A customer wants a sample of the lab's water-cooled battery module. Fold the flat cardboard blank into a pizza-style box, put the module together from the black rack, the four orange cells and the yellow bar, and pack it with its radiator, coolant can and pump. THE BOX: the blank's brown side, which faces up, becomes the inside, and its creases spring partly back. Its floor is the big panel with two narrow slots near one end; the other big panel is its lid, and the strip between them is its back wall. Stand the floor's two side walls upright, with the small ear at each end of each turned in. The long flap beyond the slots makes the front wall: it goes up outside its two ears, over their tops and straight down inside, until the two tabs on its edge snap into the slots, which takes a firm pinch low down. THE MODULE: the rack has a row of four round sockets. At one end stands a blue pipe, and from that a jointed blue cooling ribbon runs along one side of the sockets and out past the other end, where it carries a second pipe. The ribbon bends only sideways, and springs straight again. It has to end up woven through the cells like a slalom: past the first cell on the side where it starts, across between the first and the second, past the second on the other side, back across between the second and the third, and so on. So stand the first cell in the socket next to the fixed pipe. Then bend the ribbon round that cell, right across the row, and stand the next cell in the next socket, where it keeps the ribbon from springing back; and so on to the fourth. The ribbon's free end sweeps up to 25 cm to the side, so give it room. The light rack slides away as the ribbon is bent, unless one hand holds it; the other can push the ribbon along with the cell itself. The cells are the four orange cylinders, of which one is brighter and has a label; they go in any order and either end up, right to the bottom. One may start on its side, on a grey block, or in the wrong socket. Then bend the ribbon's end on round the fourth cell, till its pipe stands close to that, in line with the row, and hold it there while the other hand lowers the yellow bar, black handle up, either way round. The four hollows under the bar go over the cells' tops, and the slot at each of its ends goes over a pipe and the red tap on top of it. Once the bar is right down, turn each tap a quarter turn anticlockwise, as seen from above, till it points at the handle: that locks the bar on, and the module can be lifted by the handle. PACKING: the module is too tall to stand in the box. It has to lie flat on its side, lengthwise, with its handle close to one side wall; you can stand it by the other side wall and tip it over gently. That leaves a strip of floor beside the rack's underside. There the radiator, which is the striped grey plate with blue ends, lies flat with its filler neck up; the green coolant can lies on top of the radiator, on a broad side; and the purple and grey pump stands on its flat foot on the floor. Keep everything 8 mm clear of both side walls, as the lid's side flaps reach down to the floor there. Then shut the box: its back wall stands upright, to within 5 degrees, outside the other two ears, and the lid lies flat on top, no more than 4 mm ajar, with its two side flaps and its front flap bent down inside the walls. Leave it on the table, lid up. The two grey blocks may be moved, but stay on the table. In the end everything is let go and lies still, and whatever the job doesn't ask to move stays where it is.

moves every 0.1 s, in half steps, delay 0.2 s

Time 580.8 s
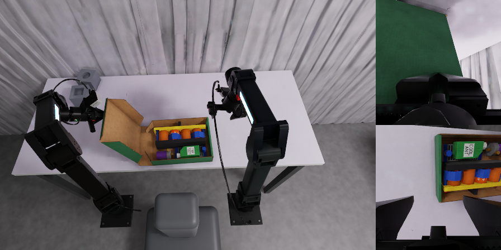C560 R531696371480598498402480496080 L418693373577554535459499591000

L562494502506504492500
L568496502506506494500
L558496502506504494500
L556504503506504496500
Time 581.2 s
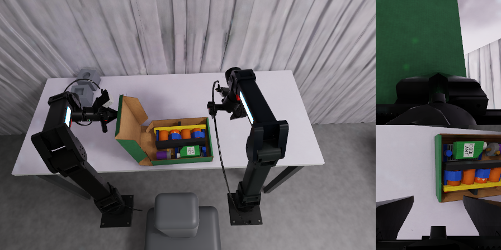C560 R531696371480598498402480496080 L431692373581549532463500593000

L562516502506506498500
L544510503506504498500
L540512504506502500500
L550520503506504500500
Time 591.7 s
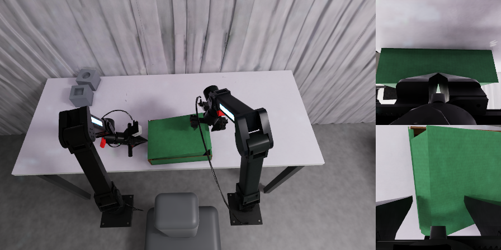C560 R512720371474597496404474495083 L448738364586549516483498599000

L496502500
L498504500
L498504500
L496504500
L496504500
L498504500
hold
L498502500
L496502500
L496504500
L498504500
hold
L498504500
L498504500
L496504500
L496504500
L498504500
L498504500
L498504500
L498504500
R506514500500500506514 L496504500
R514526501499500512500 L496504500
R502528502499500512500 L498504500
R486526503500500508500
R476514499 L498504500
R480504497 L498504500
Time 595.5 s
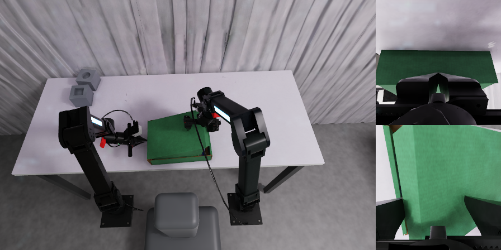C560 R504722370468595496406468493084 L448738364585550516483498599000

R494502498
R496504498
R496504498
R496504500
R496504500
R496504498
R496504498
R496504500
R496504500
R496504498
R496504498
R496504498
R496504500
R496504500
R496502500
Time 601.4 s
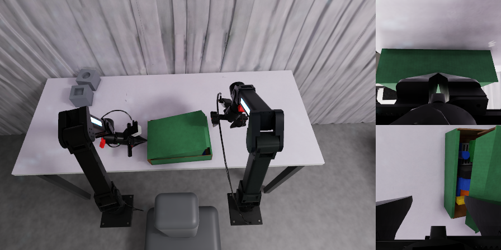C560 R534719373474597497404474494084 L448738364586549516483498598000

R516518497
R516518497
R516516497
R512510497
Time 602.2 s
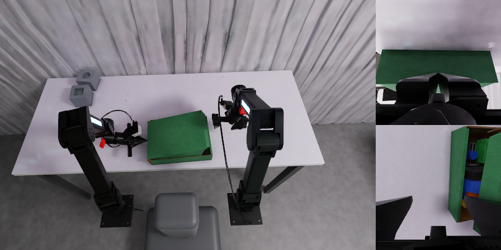C560 R536723374474597497404474494084 L447738364586549516483498598000

R510502497
R508502496
R504502498
hold
hold
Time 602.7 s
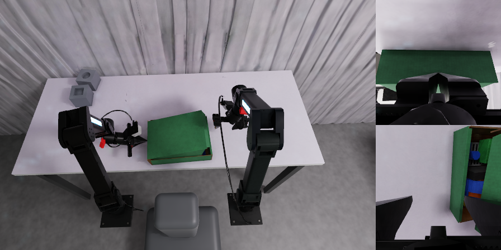C560 R537723374475597497403475493084 L447738364586549516483498598000

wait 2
R486514497
R472526496
R462528498
R464524500
R470516502500502504500
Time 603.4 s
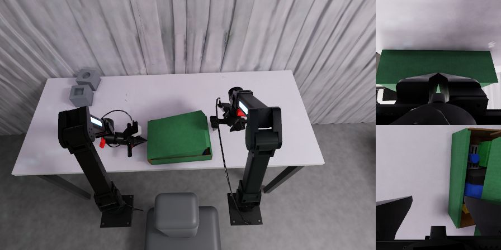C560 R534726372476597496403476493084 L447738364586549516483498598000

R474508500500502506500
R476504501499502510500
R474504500499500514500
R472504500499500518500
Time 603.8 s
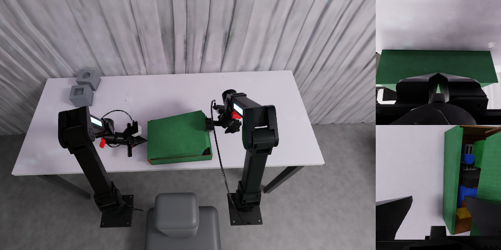C560 R528729372474596496404474493084 L447738364586549516483498598000

R466500498499500522500
R466496498499500520500 L504498500
R468494498499500518500 L504496500
R482492501499500512500 L506496500
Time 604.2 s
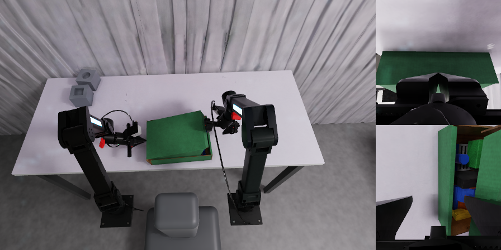C560 R527731372469595495405468494084 L447739364585551516483498598000

R496492502502500506500 L506496500
R504492502502500502500 L506494500
R510492503 L506494500
R514490503502500498500 L504494500
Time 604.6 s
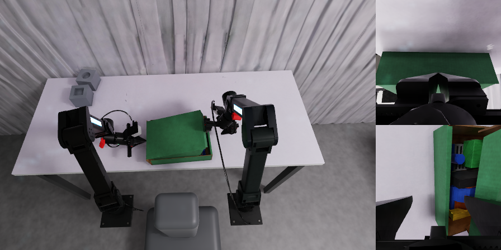C560 R526730372466594495406465494084 L447739364585551516483498598000

R516490503502500496500 L504496500
R516492505502500494500 L504496500
R516492505500500494500 L504496500
R512492503 L504496500
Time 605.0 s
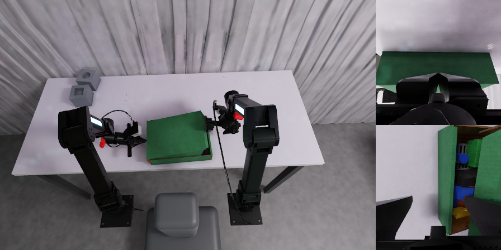C560 R529730372468594496406467494084 L447739364585551516483498599000

R506494500 L504496500
L502496500
hold
R500496502
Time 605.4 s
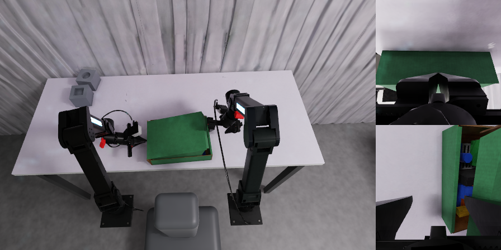C560 R530729372469595495405469494084 L447738364585550516483498598000

R500496502
hold
hold
hold
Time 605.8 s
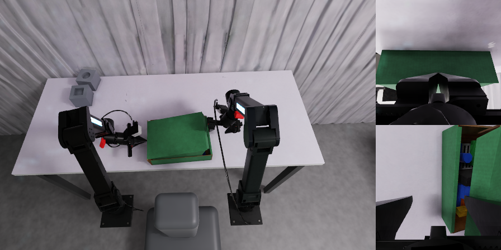C560 R530729372469595495405469494084 L447738364585549516483498598000

hold
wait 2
R490472499502500494496
R478446497503500488500
R476442497501500490500
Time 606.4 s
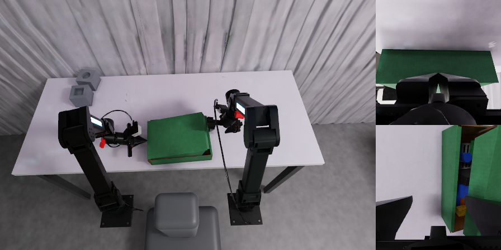C560 R530727372470595496405470493083 L447738364586549516483498598000

R458472491496502492495
R441496488496504492495 L502500500
R427502489498504494500
R452502497500504496500
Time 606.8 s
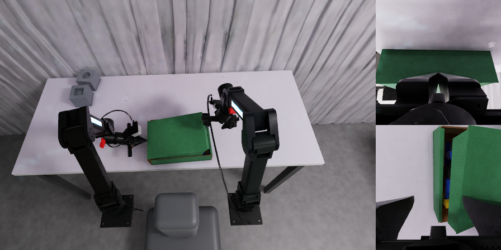C560 R521720371477597496403476491076 L447738364586549516483498598000

R470518502500506494500
R476532503500504494500
R478528501
R492528502500504494500
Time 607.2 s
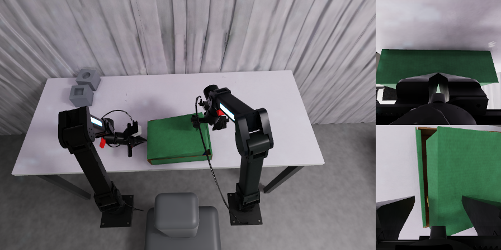C560 R514721371479598497403479492076 L448738364586549516483498598000

R502530502501504490500
R502526500499502490500
R502520500501502490500
R502520502501502490500
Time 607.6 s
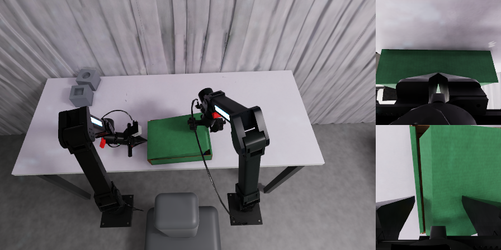C560 R512725371483599497402483493076 L448738364586549516483498598000

R504522502501502490500
R502518500500502494500
R502516502501502490500
R502518500501502486500
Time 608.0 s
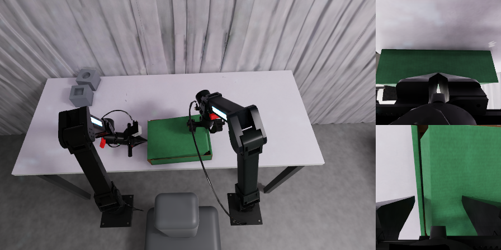C560 R512728371489599497401489493076 L448738364586549516483498598000

R502518500501502486500
R502512500500502492500
R502508500
R502506502
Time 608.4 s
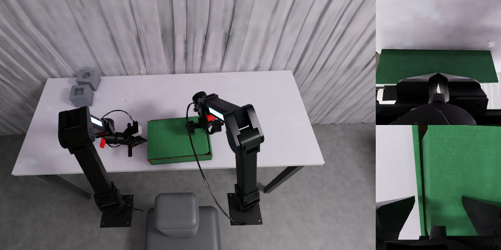C560 R512730371495600498400495492076 L448738364586549516483498598000

R502506502
R502506500
R502506500
R502506500
R502506502
R502506502
R502504500
hold
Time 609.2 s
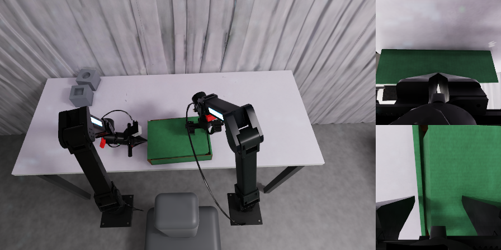C560 R512731371496600498400496492076 L448738364586549516483498598000

hold
hold
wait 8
R512500501499500512485
R524496501498500526485
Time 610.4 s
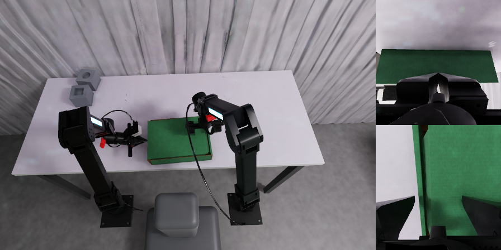C560 R512731371496600498400496493076 L448738364586549516483498598000

R524494505498498536487 L502500500
R512496507500496540493
R498500502499494542500
R494500502499494544500 L502498502
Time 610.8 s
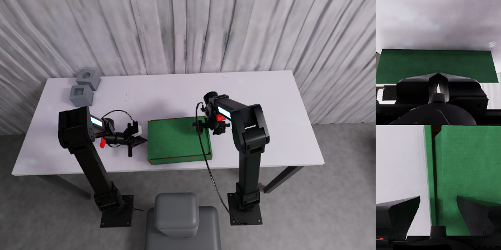C560 R518732371481598496402481496058 L448738364586549516483498598000

R490498503500494536500 L506498502
R488498501500494528500 L508496500502500498500
R484496499501494516500 L514496501502502496500
R482494499501496510500 L518494499500502494500
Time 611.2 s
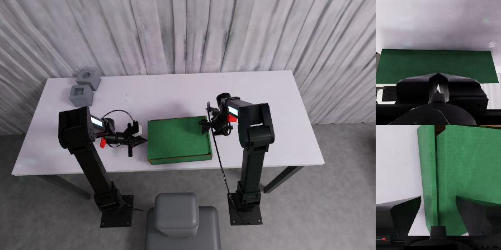C560 R518733371459591494409459496056 L448738364585550516482498598000

R480494499502496506500 L522492499500502492500
R480494499502498506500 L524490499501502490500
R480494499502498506500 L526488500501502490500
R480492497502498506500 L526486500501502490500
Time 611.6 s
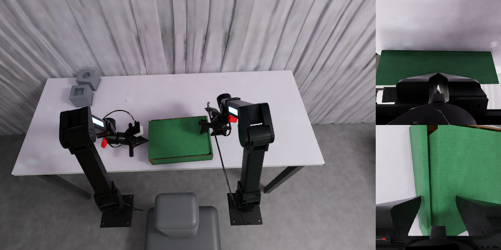C560 R516732371456589494411455494056 L449738364585551516483498599000

R480490497502498508500 L524484499501502488500
R480490497500496508500 L518486499501502488500
R480492497500496502500 L516486499501502488500
R482494497500498498500 L516486499501502490500
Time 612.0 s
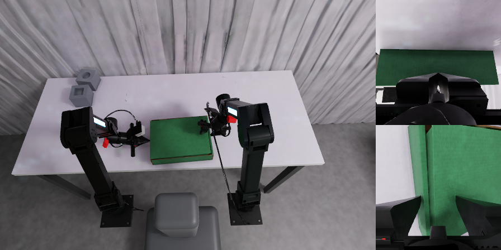C560 R516733371457590495410457494056 L451738364585551516483498599000

R484496497501498490500 L514486499501502490500
R486498497501498486500 L512488499501502490500
R488500497501500482500 L510488499501502490500
R490502497501500482500 L508488498500500492500
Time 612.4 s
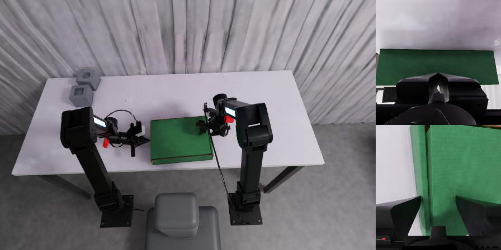C560 R516734371464593495407464494056 L451738364585551515483498599000

R492502498501500480500 L508490500500500492500
R494504498501500478500 L506492500500500492500
R496506498501500486500 L506492500502500492500
R496508496 L506490500502500492500
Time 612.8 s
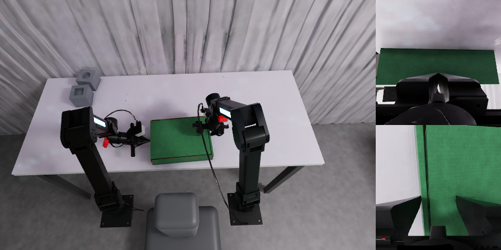C560 R515734371477597496403477493056 L451738364585550515483498599000

R496508496 L506492500502500494500
R496508498 L506492500500500494500
R496508496 L506492500
R496508496 L506492500
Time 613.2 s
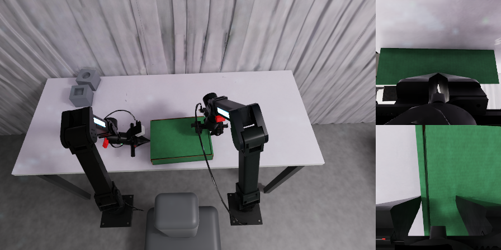C560 R515734371481598496402481493056 L451738364585550515483499599000

R496508496 L506492500500500494500
R496508496 L506492500500500494500
R496508496 L506492500
R496508498 L506492500
R496508496 L506492500
R496508496 L506492500
R496508498 L506492500
R496508498 L506492502
R496508496 L506492500
R502500498 L492494502
R508494500500500498500 L480494501502500498500
R520474501 L466498500502500504514
R532456504502500496500 L456508497501500512506
R536436504 L450498495499502512514
R538430504 L447490489499502512511
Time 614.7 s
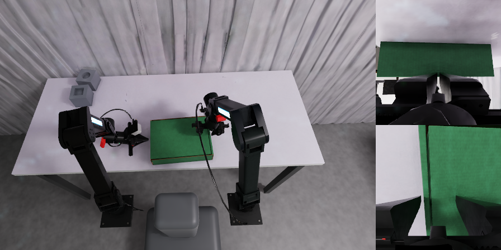C560 R517732371482598496402482494056 L448735364588545517482498598006

R530442500 L455490487497504512508
R532440498 L451484485497504514518
R538430496 L443478484497506514517
R526448498 L447482485497504512525
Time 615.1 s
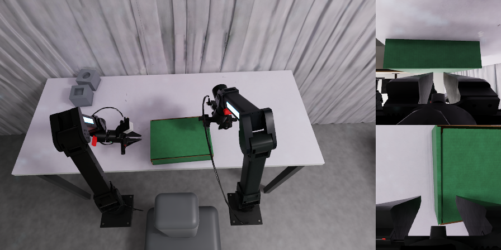C560 R524720373483598497402483495056 L441730364588544518481498598021

R508476496 L463494484495506512518
R498494496 L475502484495506512509
R496494498 L477504487497506512500
R496496500 L477506485497506512500
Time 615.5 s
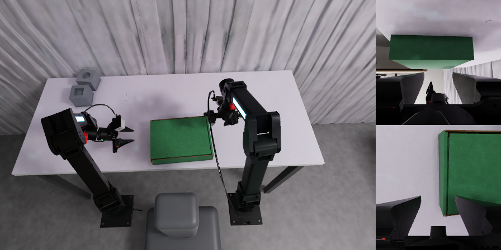C560 R529713373483599497402483494056 L434724364588544519480498598049

R496496500 L477506487497506512500
R496496500 L477506487495506512500
R496496500 L477506487495506512500
R496496500 L483510485495506512500
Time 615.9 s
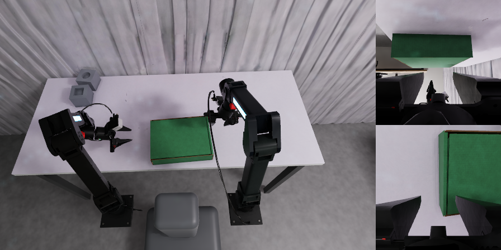C560 R529713373483599497402483494056 L432722364588544519481497598050

R496496500 L487514485495506512500
R496496500 L489516487495506512500
L489516487495506512500
L489514487495506512500
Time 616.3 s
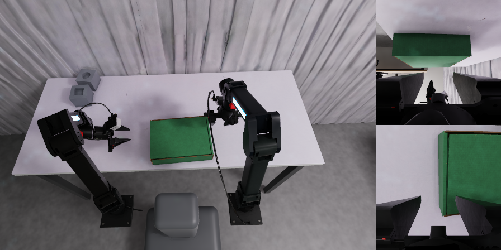C560 R529713372483599497402483494056 L431721364588545519481497598050

L489516487495506512500
L489516487495504512500
L489516487495504512500
L489516487497506512500
L489516489495506512500
L489516489495506512500
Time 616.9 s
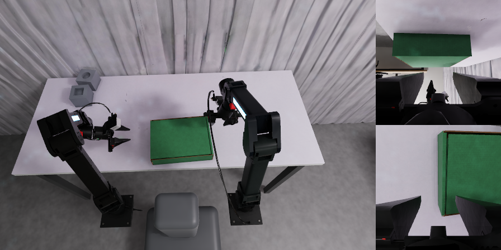C560 R528713372483598497402482493056 L431721364587545519481497598050

L489516487495504512500
L489518485495504510500
L489516487495504510500
L489516489495506512500
L489516489495506512500
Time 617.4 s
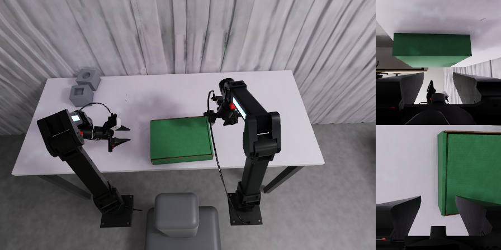C560 R528713372483598497402482493056 L431721364587545519481497598050

L489516487495506510500
L489518487495504510500
L491518487495504510500
L491518487495504512500
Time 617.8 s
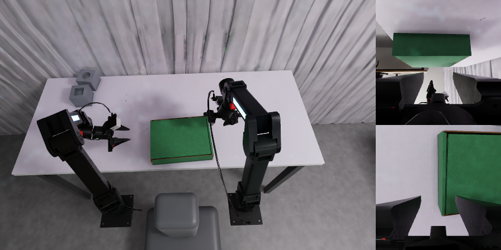C560 R528713372483598497402482493056 L431721364587545519481497598050

L489516489495504512500
L489516489495506510500
L489516489495506510500
L489516487495506510500
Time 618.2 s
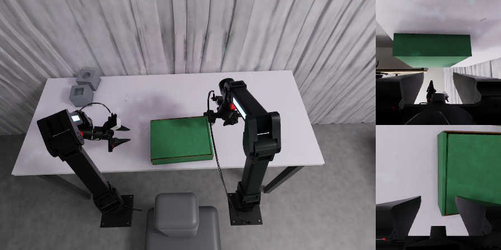C560 R528713372483598497402482493056 L431721364587545519481497598050

L489516487495504512500
L491516487495504512500
L489516487495504512500
L489516489495506510500
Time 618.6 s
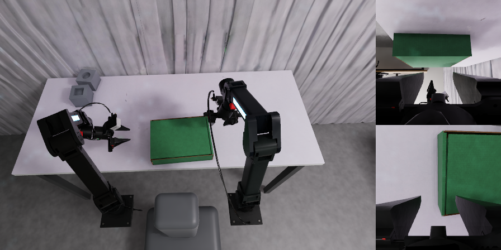C560 R528713372483598497402482493056 L431721364587545519481497598050

L489516489495506510500
L489516487495506510500
L491516487495504512500
L491518487495504512500
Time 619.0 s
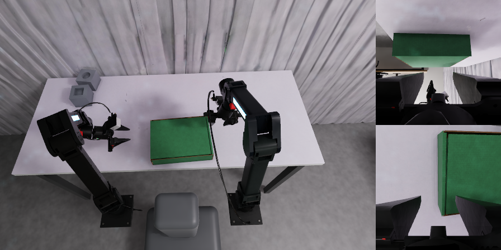C560 R528713372483598497402482493056 L431721364587545518481497598050

L489518489495504512500
L489516489495506510500
L489516489495506510500
L489516487495504510500
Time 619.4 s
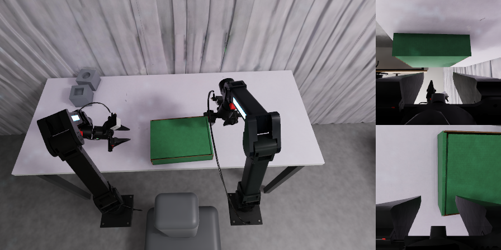C560 R528713372483598497402482493056 L431721364587545519481497598050

done
